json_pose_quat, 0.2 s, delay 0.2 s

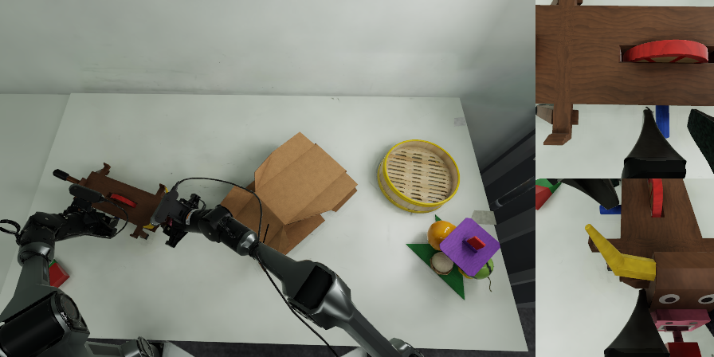R 339 262 89, 25 69 -68, 94 -35 0, 48. L 334 435 83, 41 -15 -90, -34 -94 0, 36. Camera 62 -21 943, 42 2 -91, 2 -100 -2
{"right": {"position": [0.339, 0.262, 0.089], "rotation": [0.232, -0.751, -0.523, -0.329], "gripper": 0.048}, "left": {"position": [0.334, 0.435, 0.083], "rotation": [0.039, 0.960, -0.168, 0.220], "gripper": 0.036}}

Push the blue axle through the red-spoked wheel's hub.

{"right": {"position": [0.345, 0.259, 0.091], "rotation": [0.232, -0.752, -0.517, -0.336], "gripper": 0.005}, "left": {"position": [0.320, 0.438, 0.098], "rotation": [0.041, 0.962, -0.169, 0.209]}}
